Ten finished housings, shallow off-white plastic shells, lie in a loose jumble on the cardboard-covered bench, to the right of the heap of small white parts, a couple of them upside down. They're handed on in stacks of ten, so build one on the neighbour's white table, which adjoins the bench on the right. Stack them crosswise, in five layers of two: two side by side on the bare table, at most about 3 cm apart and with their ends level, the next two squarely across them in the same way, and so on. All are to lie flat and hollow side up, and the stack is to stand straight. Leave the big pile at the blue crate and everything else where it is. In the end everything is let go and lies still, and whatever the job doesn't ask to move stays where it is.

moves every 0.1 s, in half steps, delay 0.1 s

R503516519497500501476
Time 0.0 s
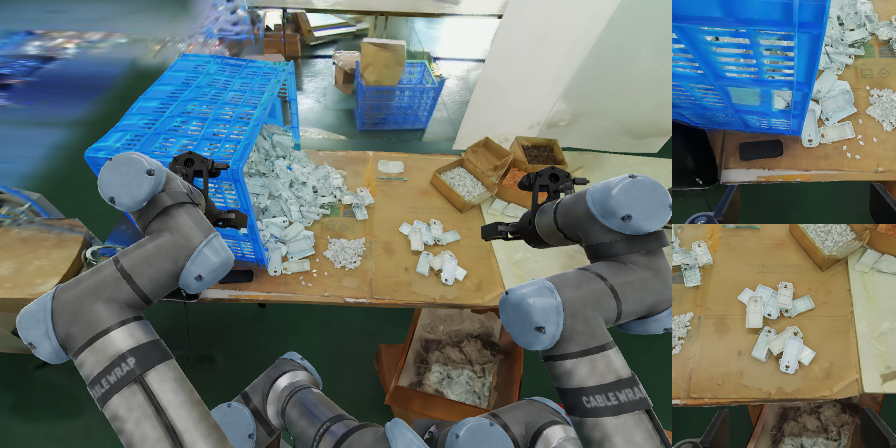C551 R597642357504588548600498495088 L440643364502588547600500496088

R503532538495500502476
R505568577489502504476
R508598611483502508490
R511620636476504509492
R514636651471504511500
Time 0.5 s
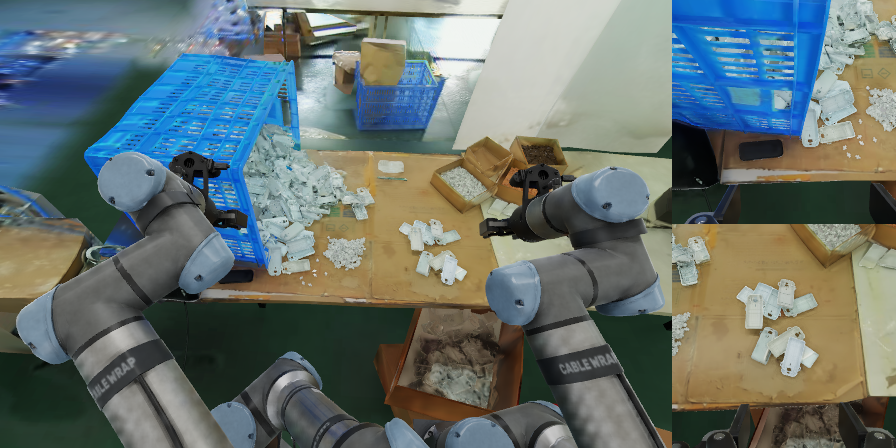C551 R597649365503590544600499494063 L440643364502588547600500496088

R514644660466506513500
R514646664463506514500
R515648667460506515500
R515648667458506516500
R515650669458508516500
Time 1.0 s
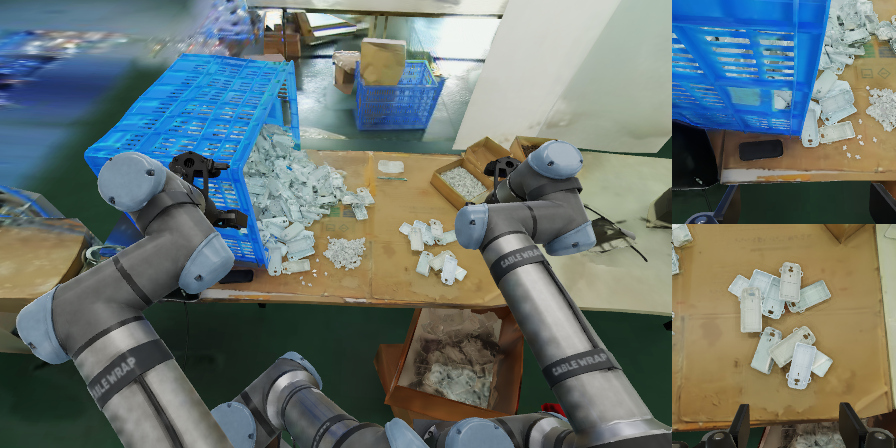C551 R599670389498596527600505491064 L440643364502588547600500496088

R515652669456508515500
R515652667456508515500
R515652667459506514500
R515652667461506513500
R515652667464506512500
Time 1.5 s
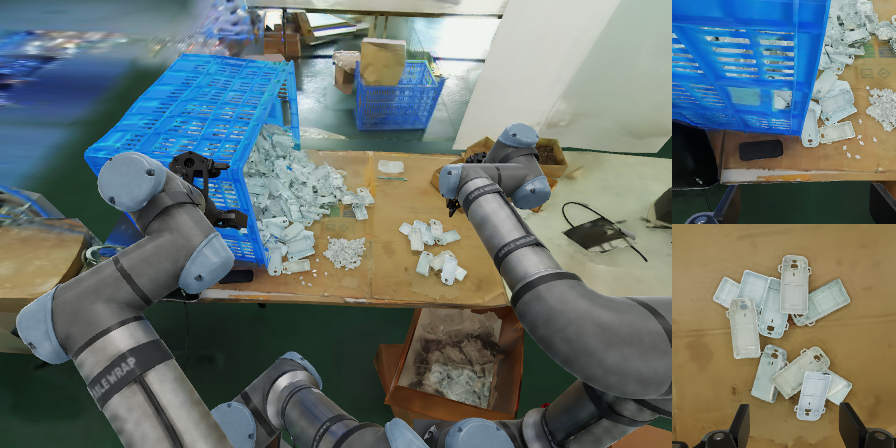C551 R600689411491599508599509486064 L440643364502588547600500496088

R513638653470504508500
R511624636477504507500
R510590596485502504500
R505558562490502502500
R504534535
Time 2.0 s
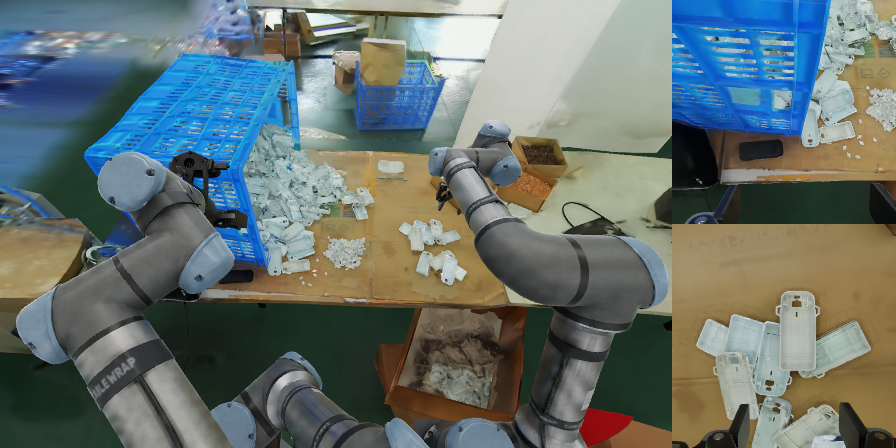C551 R602710435486599491598512482064 L440643364502588547600500496088

R502518516
R501508507
R501504503
hold
hold
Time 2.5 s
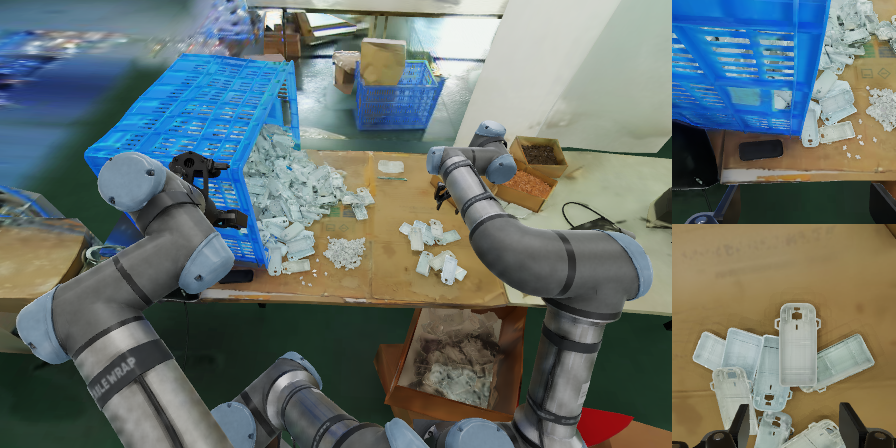C551 R603713438486598490598512482064 L440643364502588547600500496088

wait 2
R502540501497502507500
R503578497492502512500
R497620492490502517500
R492652488487502520500
R487644485488502517500
R483628484492502512500
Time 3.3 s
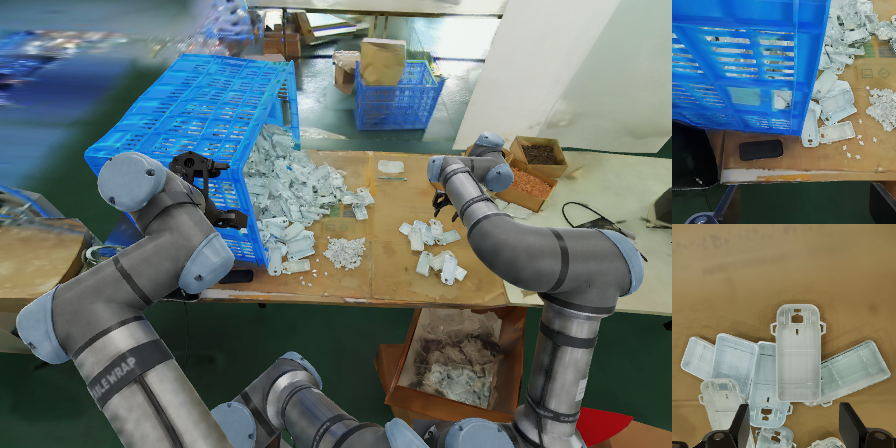C551 R602726438480597486596517480064 L440643364502588547600500496088

R484596486495502506500
R486570487
R491544491
R492526494
R495514498
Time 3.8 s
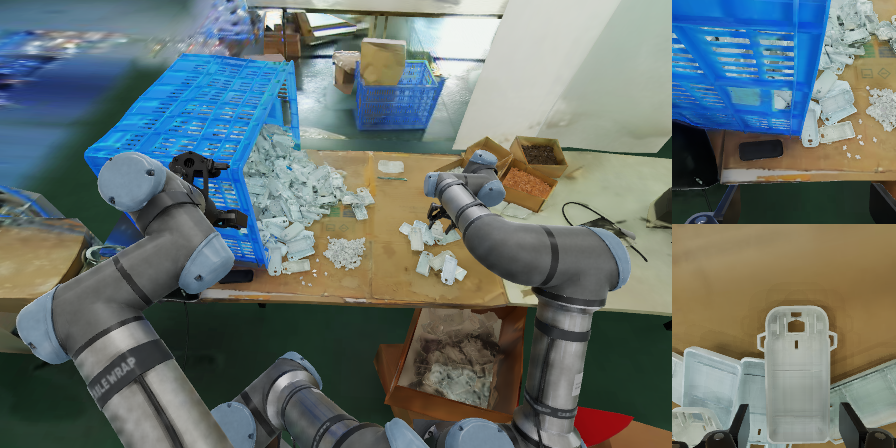C551 R601739436476596484595520478064 L440643364502588547600500496088

R496506498
R496504498500498500460
R496502498500498500460
R496502498500498500460
hold
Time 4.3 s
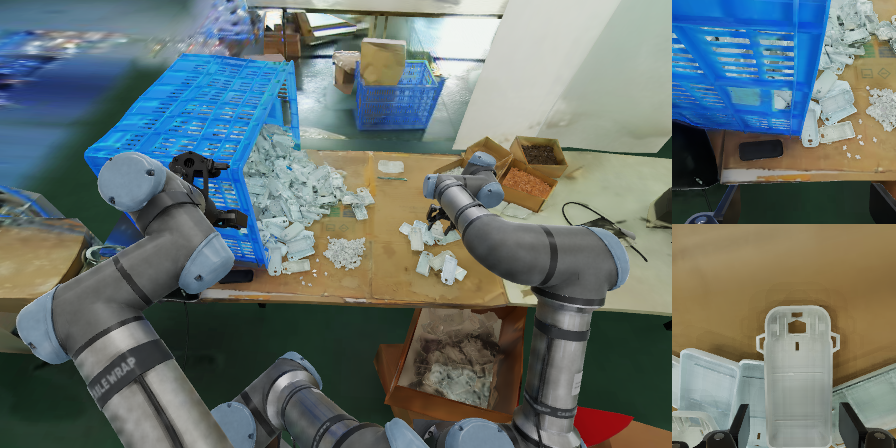C551 R600741436476596483596520478056 L440643364502588547600500496088

R498502499500500500460
R498502499500500500460
R498502499500500500460
R498502499500500500460
R501474498
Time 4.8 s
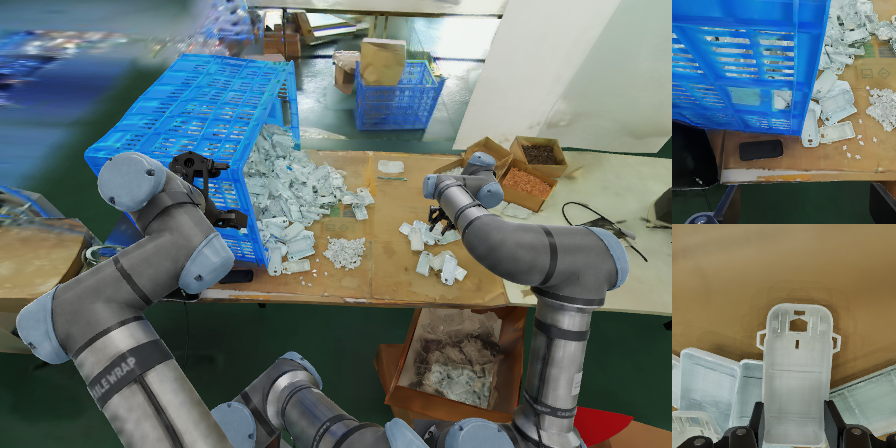C551 R600741436476596484596520479044 L440643364502588547600500496088

R503448497
R550428476501498498490
R594410461503498497490
R645426440508494492490
R678448424511492490490
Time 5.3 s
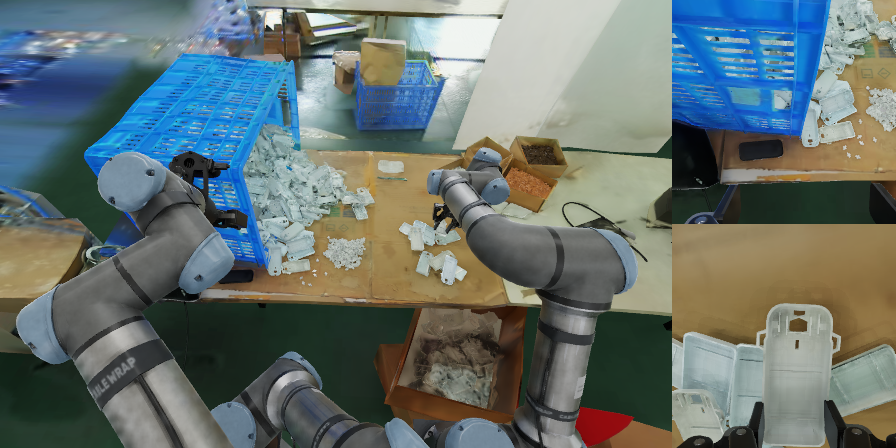C551 R605734433476596483596520480044 L440643364502588547600500496088

R700472414513488486490
R711488410515486485490
R714496407517484481490
R717502406517484481490
R717504406518484480490
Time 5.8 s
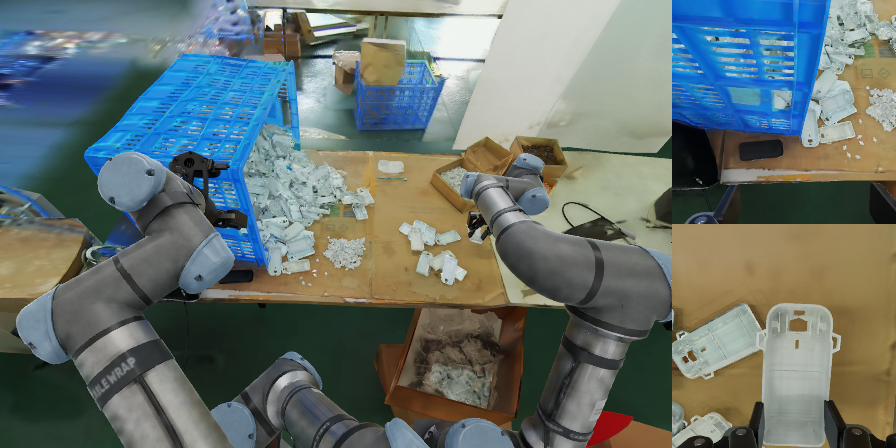C551 R633730421484598488598515487044 L440643364502588547600500496088

R718504404518484480490
R718508404516484479490
R718510404515484481490
R702528411512486483490
R685544418511488485490
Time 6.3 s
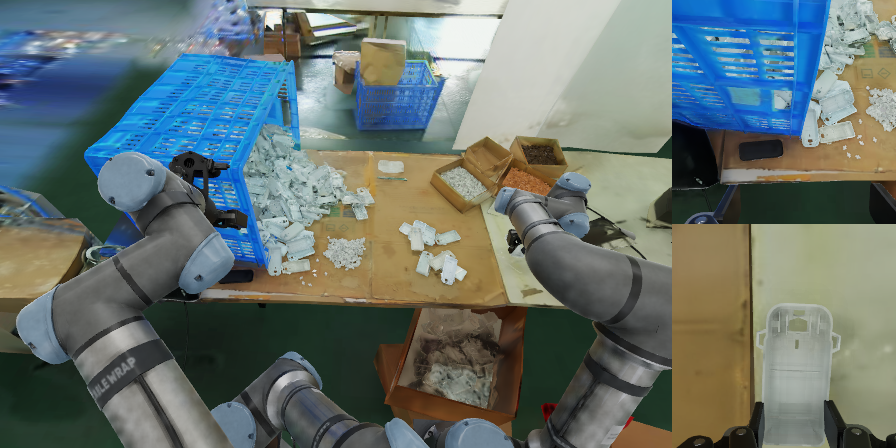C551 R666732407494600496600505496044 L440643364502588547600500496088

R637558438507492490490
R594568456503496493490
R553552473
R528536486
R514520493
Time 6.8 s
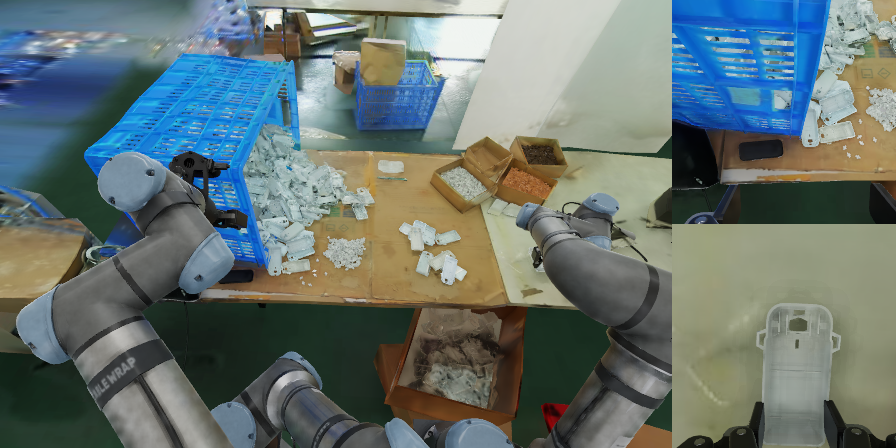C551 R685740399500600499600500501044 L440643364502588547600500496088

R508510497
R505504498
R503502497
hold
hold
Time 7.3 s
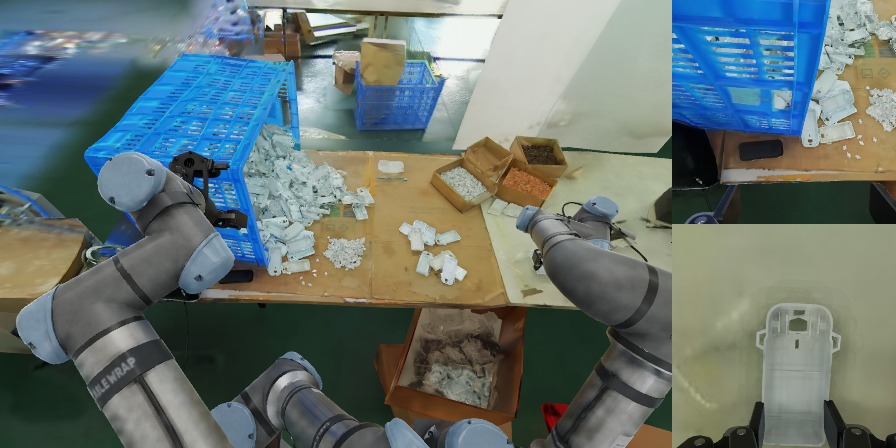C551 R686742399500600499600500500044 L440643364502588547600500496088

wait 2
R500508500
R500518500
R499520502
R500522500
R500516500
R500510500
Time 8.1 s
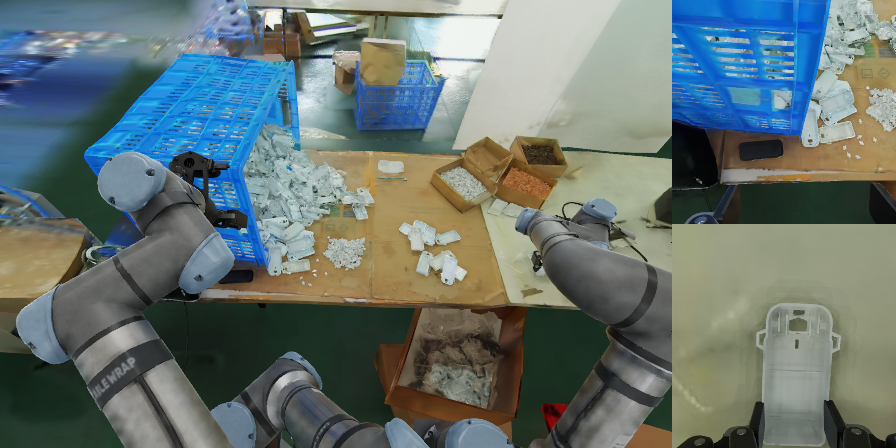C551 R686744398500600500600500500044 L440643364502588547600500496088

R498504499500500500514
R500500500500500500509
R500474500500500500509
R499448502500500500509
R489396504500512500516
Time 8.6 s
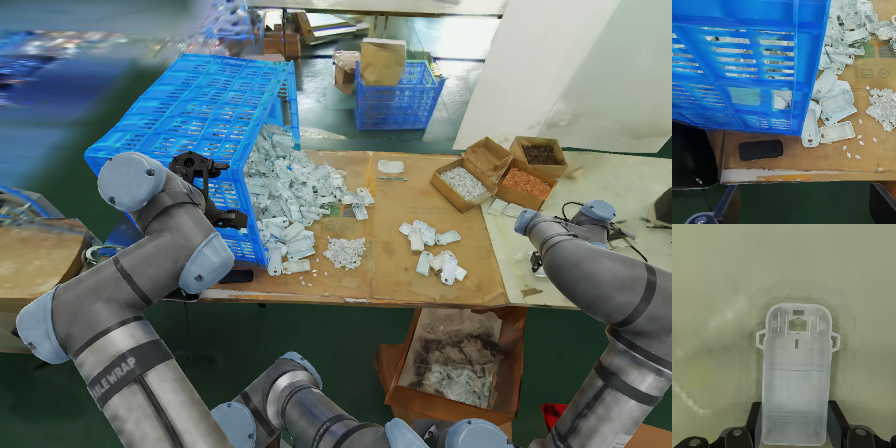C551 R686744398500600499600500500050 L440643364502588547600500496088

R483346510502524501511
R446330524502542501512
R409328538502554501511
R366362554502568501500
R333398566500578500500
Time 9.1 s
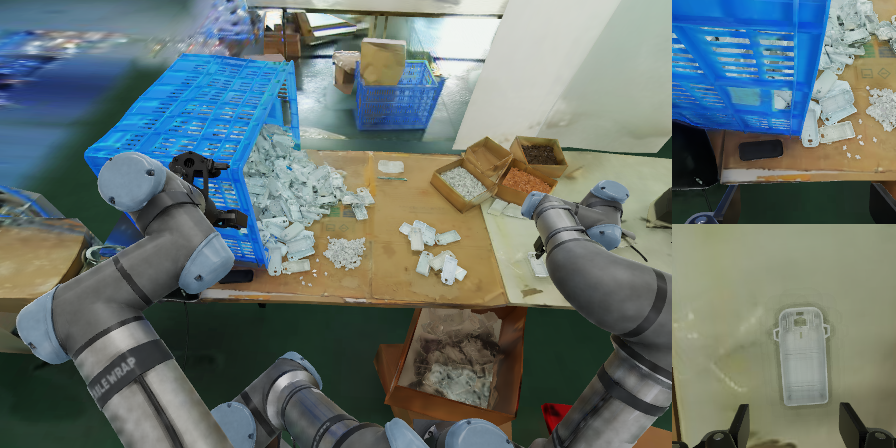C551 R681725400500600499599500486064 L440643364502588547600500496088

R312434574500586500500
R297462578500590500500
R290478579500594500500
R284488581500596500500
R284492581500594500500
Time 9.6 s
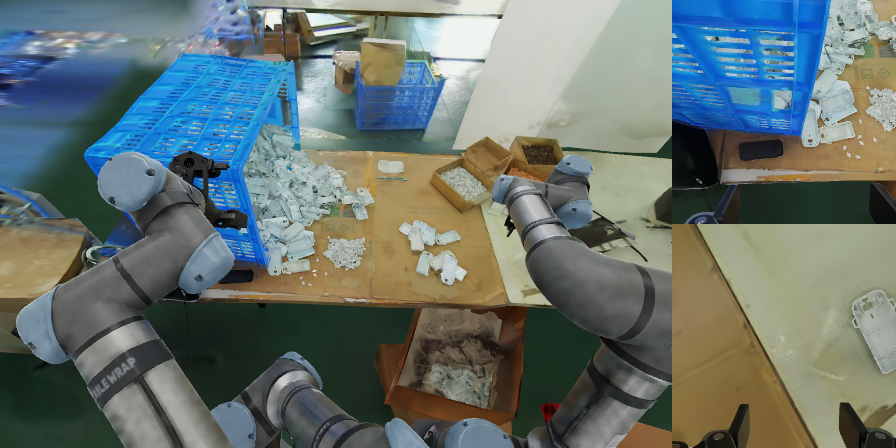C551 R654716411500600499583500445064 L440643364502588547600500496088

R284492581500592500500
R284494581500584500500
R283494583500580500500
R303494574500564500500
R323496568500552500500
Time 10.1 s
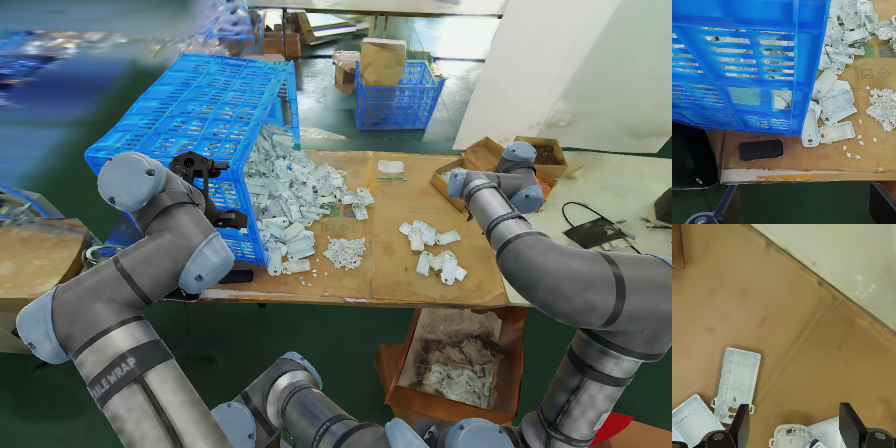C551 R625715422500600499553500415064 L440643364502588547600500496088

R371496548500536500500
R416496531500522500500
R451498517500512500500
R474498508
R487498505
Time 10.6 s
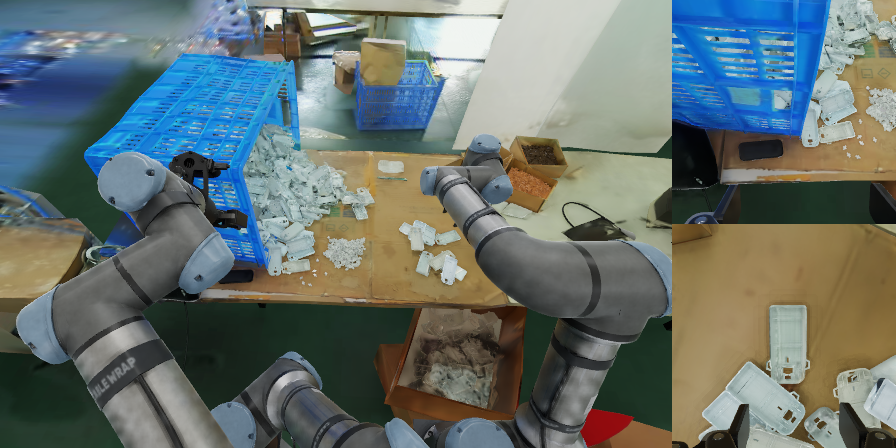C551 R604715430500600499533499406064 L440643364502588547600500496088

R492498503
R495498502
R497498501
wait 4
R517538506
R536578512
R553628515
R563666515
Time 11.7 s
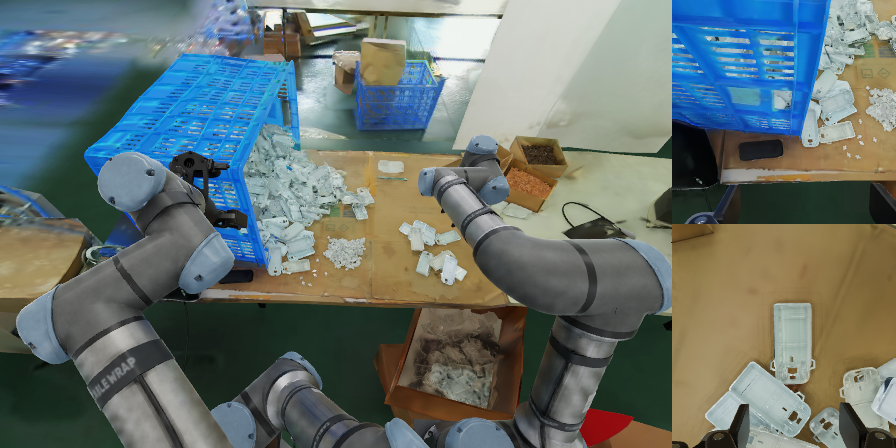C551 R605718431500600500532500405064 L440643364502588547600500496088

R552666512
R539654506
R523620502
R513590499
R507558499
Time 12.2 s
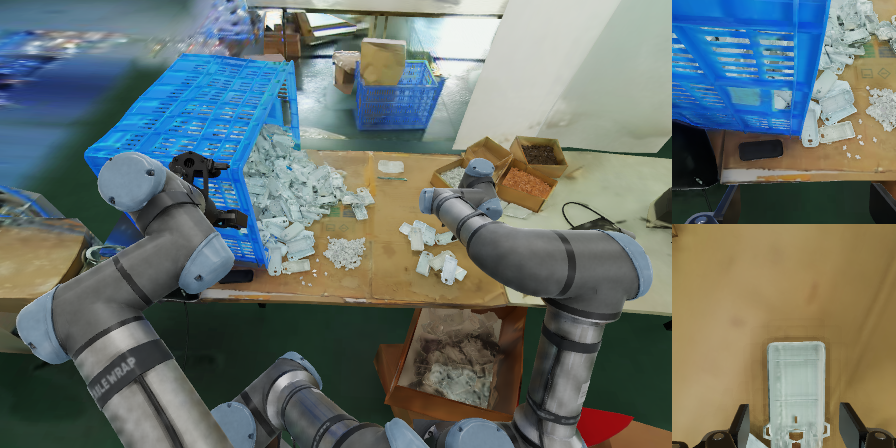C551 R611739433500600500532500405064 L440643364502588547600500496088

R505534498
R503520497
R503510497
R503506499500500500460
R503504499500500500460
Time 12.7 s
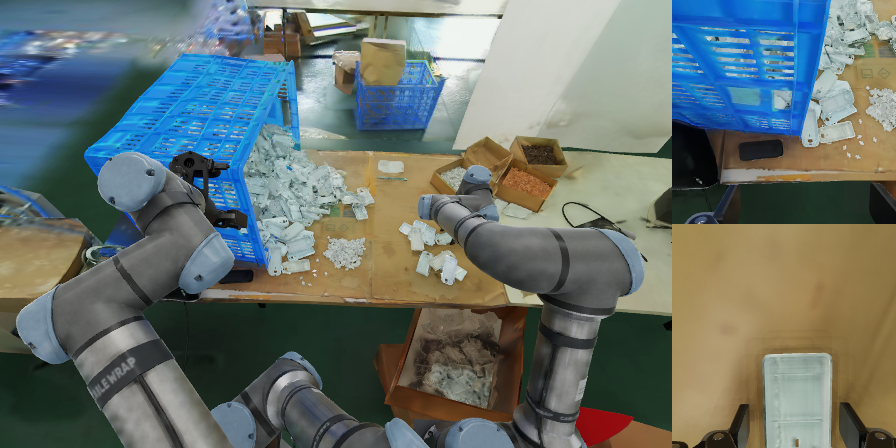C551 R612746433500600499532500405064 L440643364502588547600500496088

R501502498500500500460
hold
R501500498500500500460
R501500498500500500460
R501500498500500500460
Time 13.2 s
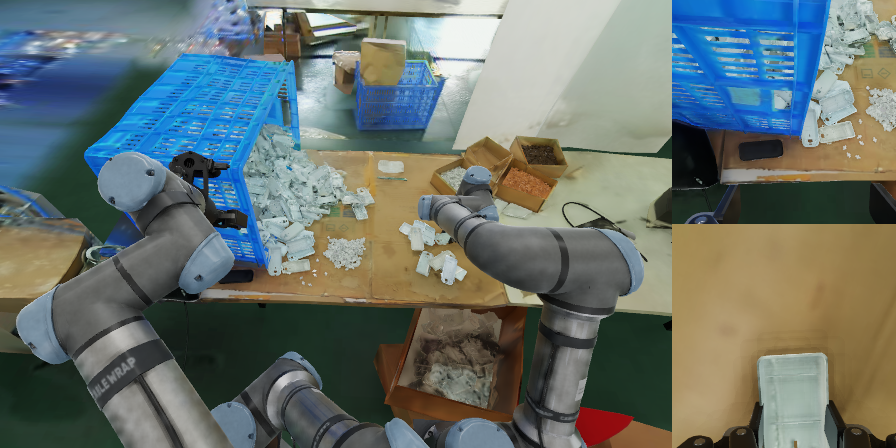C551 R612746433500600500532500405044 L440643364502588547600500496088

R501478498500500500460
R501456498
R525420487500498500490
R548386480500494500490
R592394460502470501490
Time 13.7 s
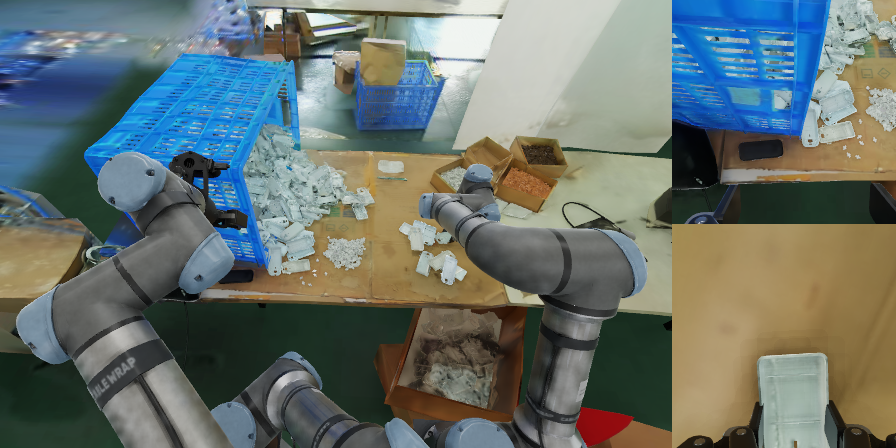C551 R612744433500600499532499405044 L440643364502588547600500496088

R631412442502446501490
R659444429502416501490
R676470421502396501490
R683490413500378500490
R688500413501370498490
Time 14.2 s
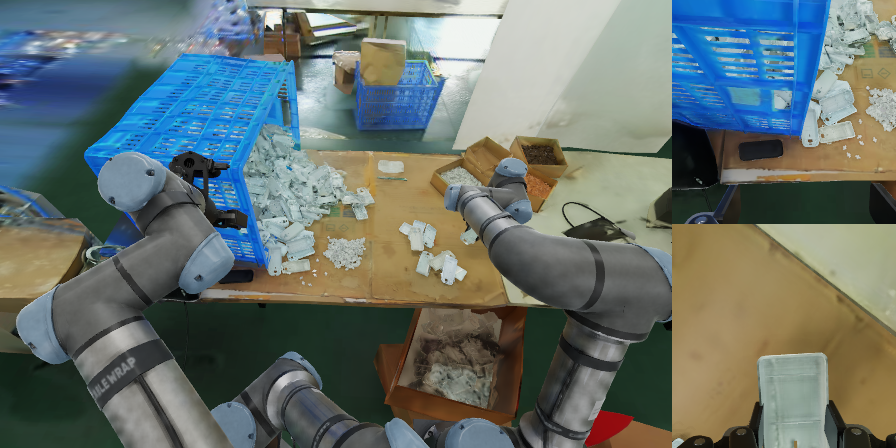C551 R632732425499600500560500420044 L440643364502588547600500496088

R689510411501368498490
R690518412501372498490
R671536421500392500490
R652554430500412500490
R608562450500442500490
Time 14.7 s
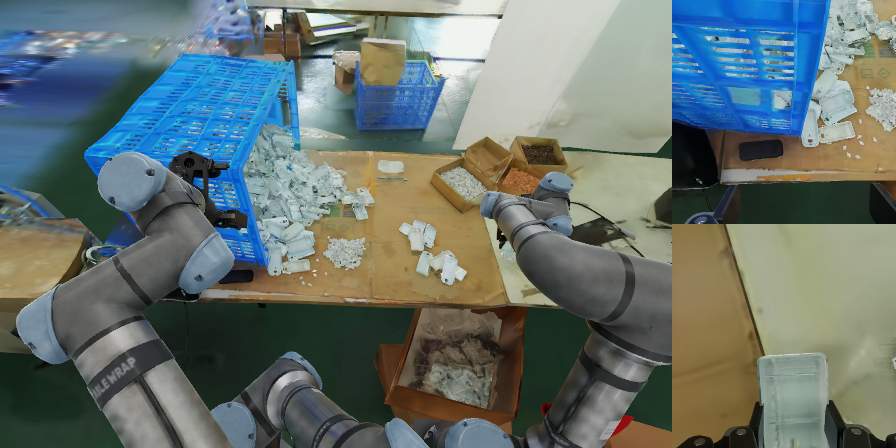C551 R659734412500600500596500472044 L440643364502588547600500496088

R572562466500464500490
R541548481500480500490
R521532487500490500490
R510518493
R504508495
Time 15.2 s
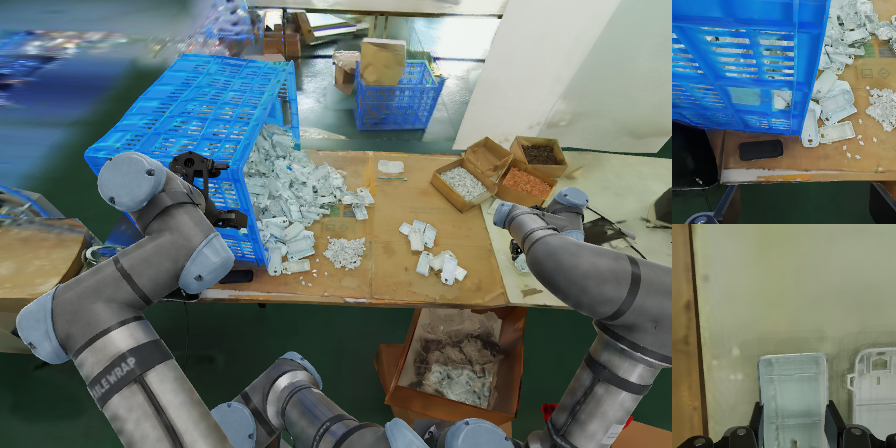C551 R670742407500600500600500492044 L440643364502588547600500496088

R503504497
hold
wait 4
R500508500
R500518500
R500520500
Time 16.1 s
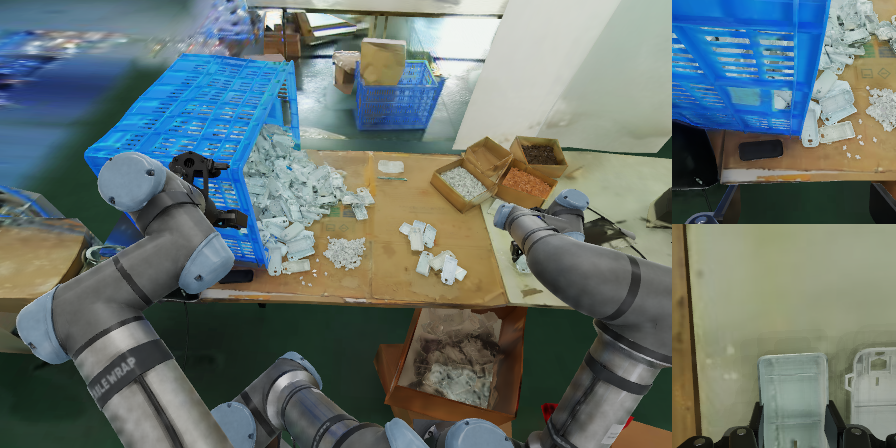C551 R671743407500600500600500493044 L440643364502588547600500496088

R500520500
R500514500
R500508500
R499504502500500500514
R499502502500500500509
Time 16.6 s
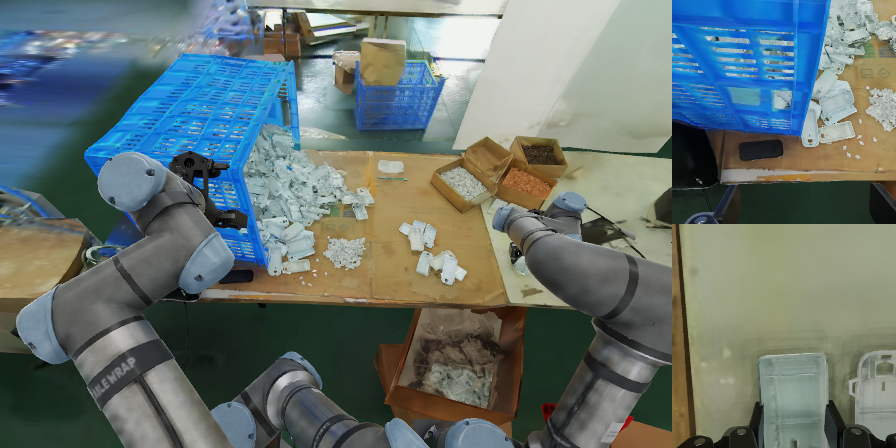C551 R671745407500600500600500493044 L440643364502588547600500496088

R499478502500500500509
R500454500500500500509
R488406497502502501516
R478360495506506501511
R440346482510510502512
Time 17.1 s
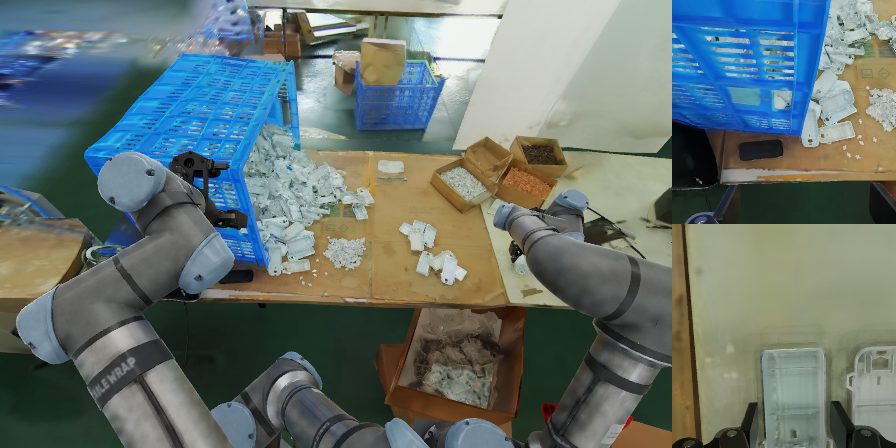C551 R670741406500600499600500493053 L440643364502588547600500496088

R405344473512512503511
R366378458515514507500
R337410447515516507500
R317444438516518507500
R307466436518520508500
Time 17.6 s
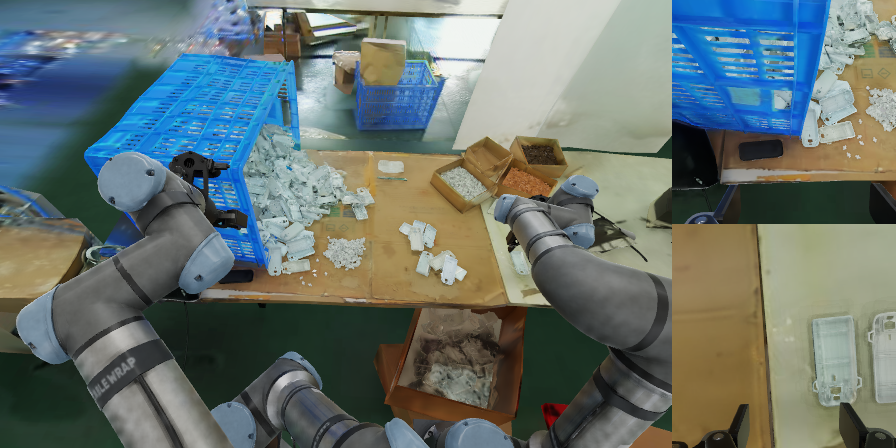C551 R656722402498600505599503486064 L440643364502588547600500496088

R300482433518520508500
R298490432518520508500
R296494431518518508500
R296494431516516509500
R318496436514514508500
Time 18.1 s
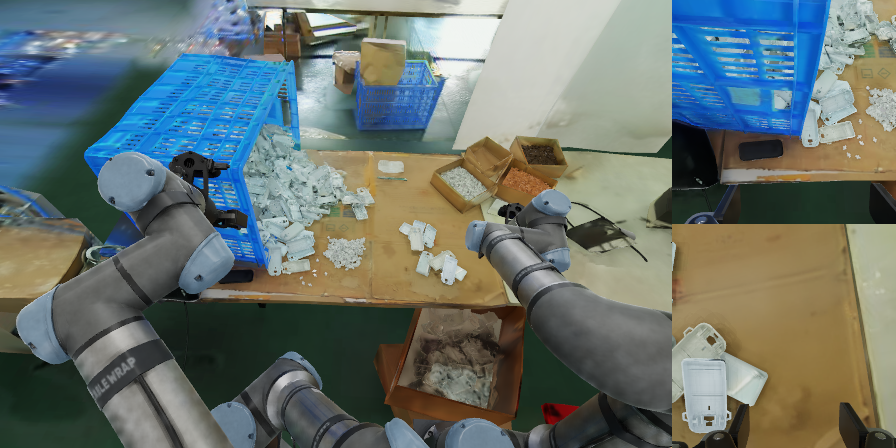C551 R629719393495599514597508478064 L440643364502588547600500496088

R337496443510510507500
R385496459507508503500
R426496474505504502500
R460498487
R481498494
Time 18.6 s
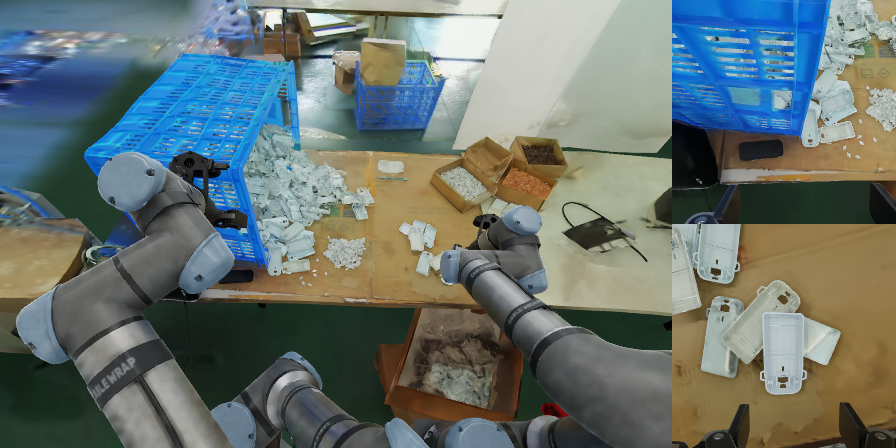C551 R605719385493598520595512472064 L440643364502588547600500496088

R490498498
R494496499
R496496500
R498496499
hold
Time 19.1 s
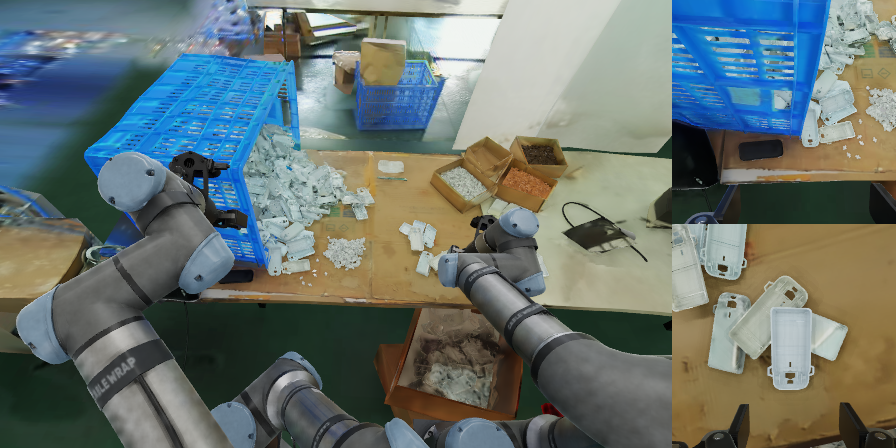C551 R603719384493598521595513472064 L440643364502588547600500496088

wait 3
R509522535507500503500
R516546568513500506500
R520582599520502509500
R521610621525502513500
R514616607521502512500
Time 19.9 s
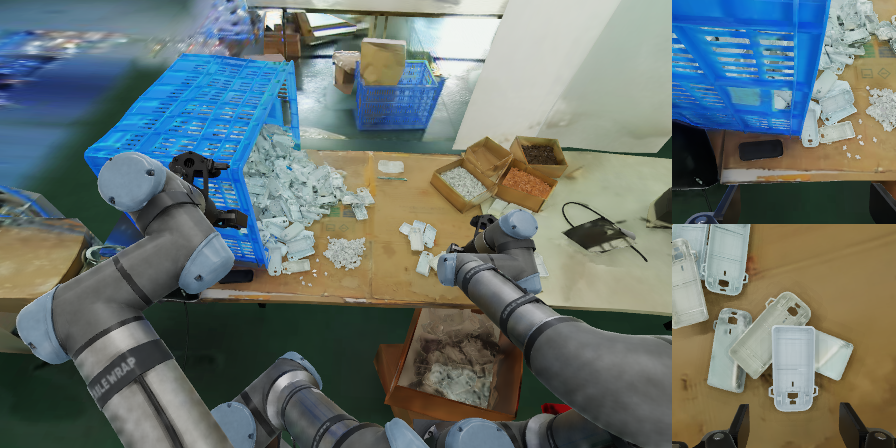C551 R604723390491596525595516473064 L440643364502588547600500496088

R506614586515500507500
R501592557509500504500
R497570536
R497546521
R499528513
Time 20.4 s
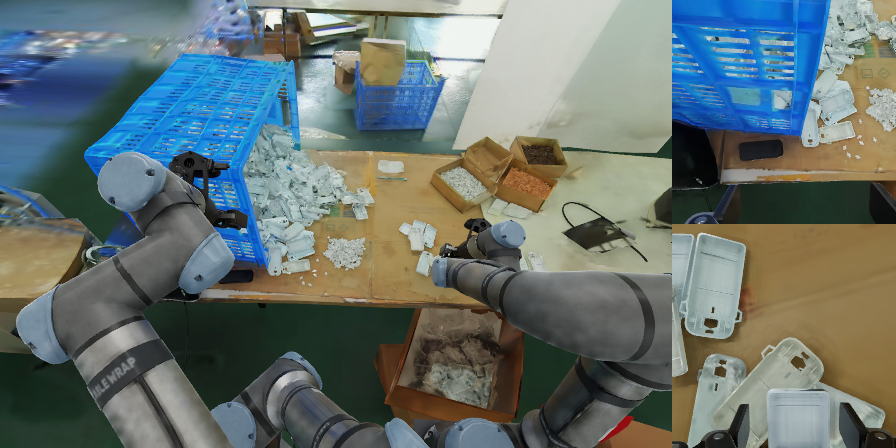C551 R605738402488594533594521474064 L440643364502588547600500496088

R499514506
R498508504
R498504504500500500460
R499504502500500500460
R499502502500500500460
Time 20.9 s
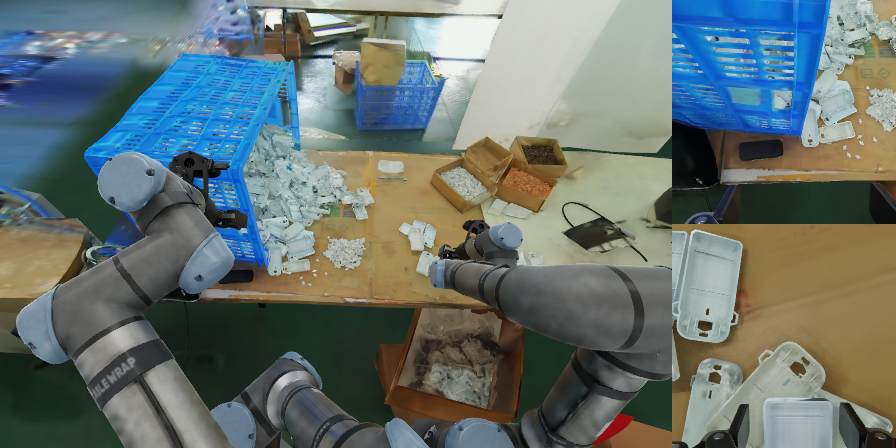C551 R605740403488594533594522474064 L440643364502588547600500496088

hold
R499502502500500500460
R499502502500500500460
R499502502500500500460
R502480501500500500460
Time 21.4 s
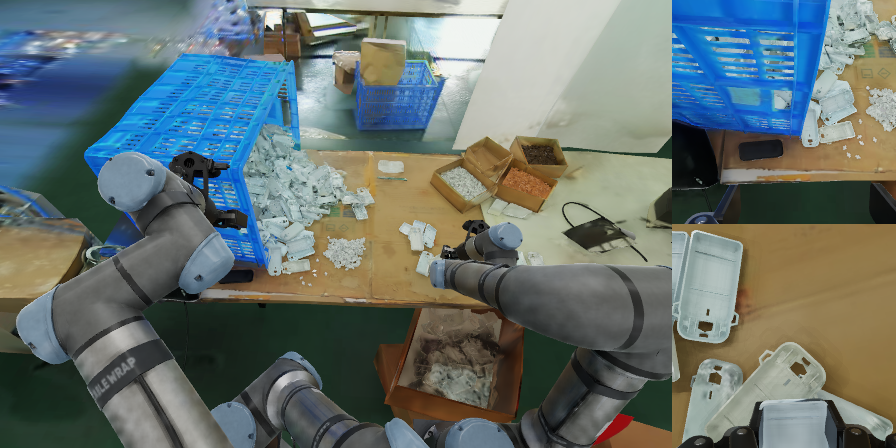C551 R605740403488594533594522474044 L440643364502588547600500496088

R502460501
R545440507494510504490
R588424513491522505490
R637436517483542510490
R670450521476562514490
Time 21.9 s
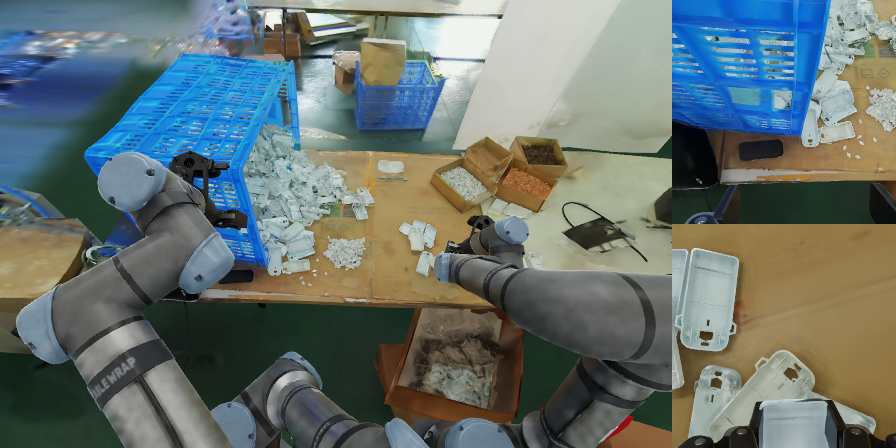C551 R609735404488594532593522470044 L440643364502588547600500496088

R692468522469580515490
R702484522465594515490
R710494521463604514490
R711498522460612511490
R714500521462616507490
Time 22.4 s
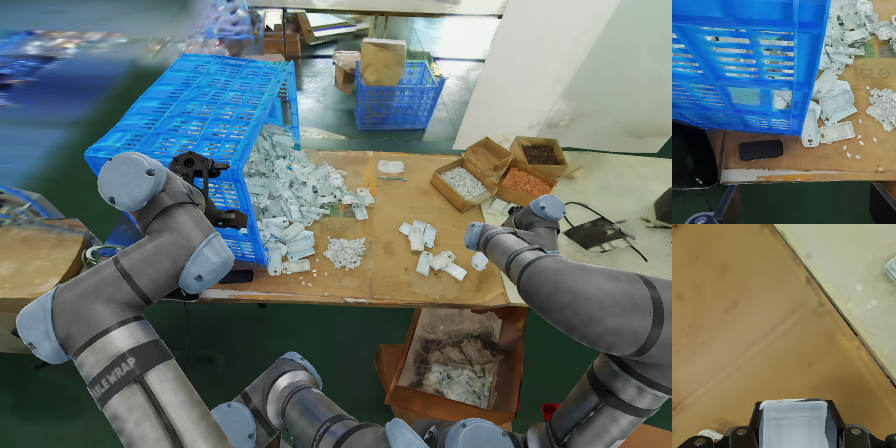C551 R637730408492597521571520433043 L440643364502588547600500496088

R714500521463616505490
R714506521466612502490
R714512521468606499490
R693530518475586498490
R671546515480570496490
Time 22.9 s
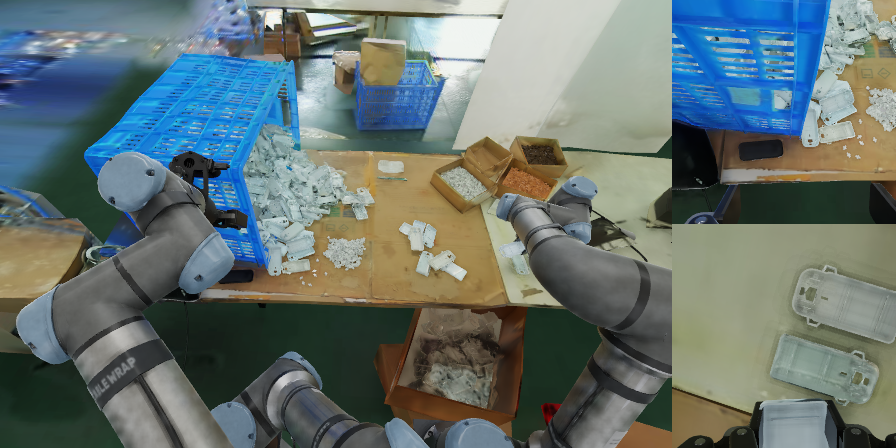C551 R669730412498600505521506402043 L440643364502588547600500496088

R622558511486546496490
R581564505492528499490
R547550503495516498490
R524536500498508499490
R513520499
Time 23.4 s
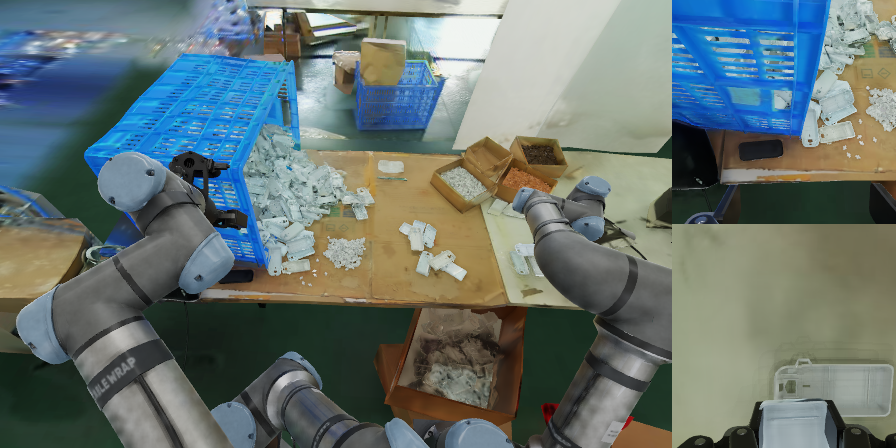C551 R686737413500600499497499400043 L440643364502588547600500496088

R506510501
R504506500
R503504499
R503504499
hold
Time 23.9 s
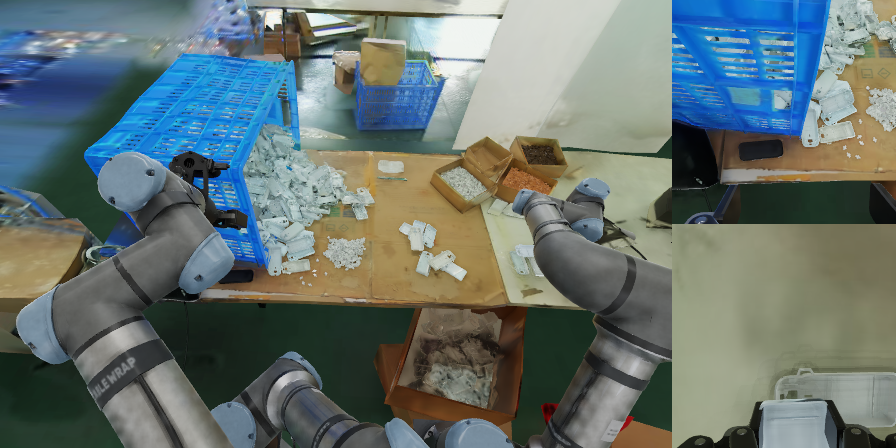C551 R687739414500600499496499400043 L440643364502588547600500496088

hold
hold
hold
hold
R499508502
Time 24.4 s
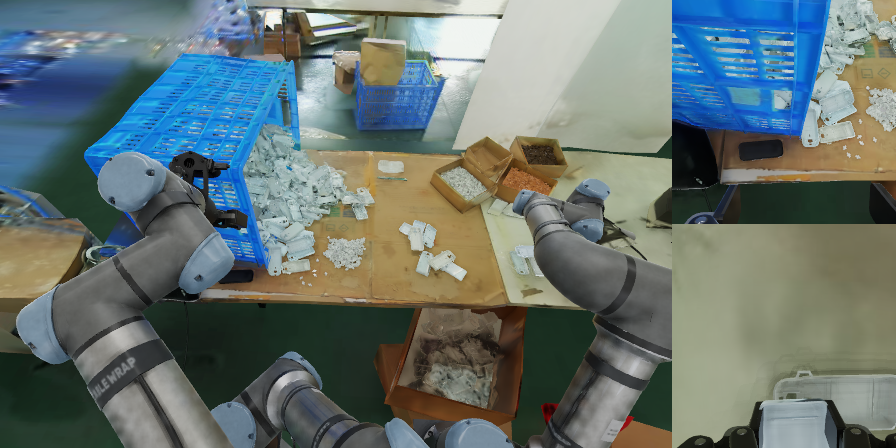C551 R687740413500600499495499400043 L440643364502588547600500496088

R499518502
R500520500
R498520499
R498516499
R498510499
R498506499497500501514
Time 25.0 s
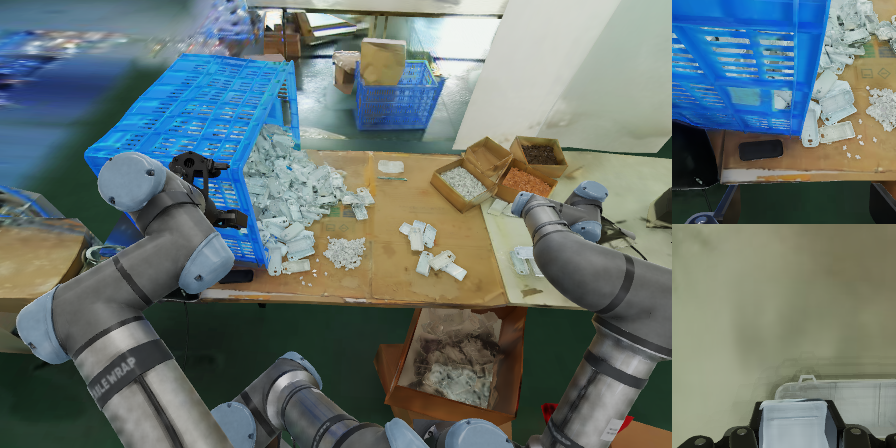C551 R688742414500600499495499400043 L440643364502588547600500496088

R498502499497500501510
R498476499497500501510
R498448499500500500510
R482398496500494500517
R467352496502490501510
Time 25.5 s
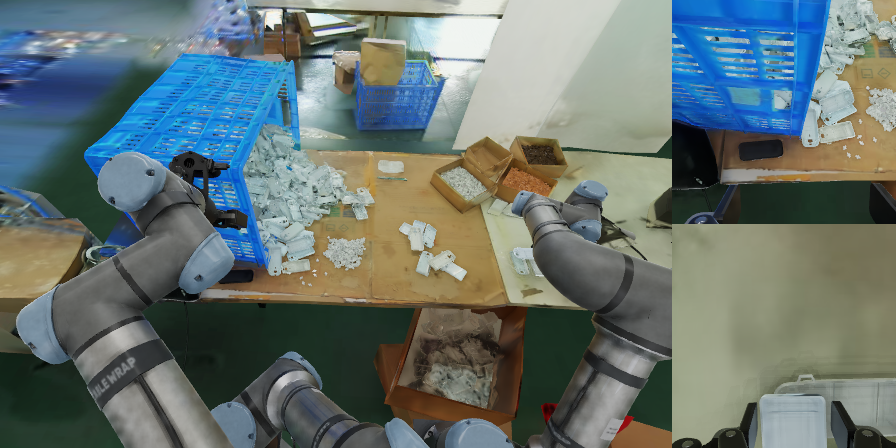C551 R687741413499600498495498400053 L440643364502588547600500496088

R423344492503482499511
R380348488502474501511
R337386482503468499500
R307422475502464501500
R288454474502460501500
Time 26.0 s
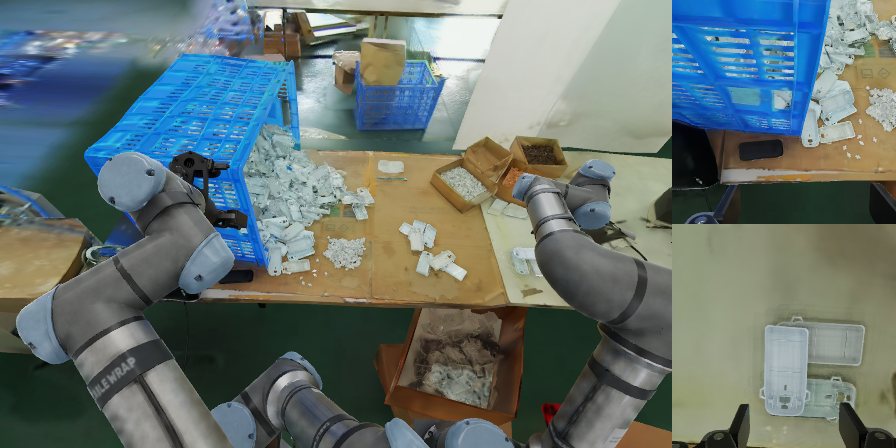C551 R675720412500600499505499400064 L440643364502588547600500496088

R280474472502458501500
R276486472503456499500
R272492471504456500500
R272496471504456500500
R272496471504458500500
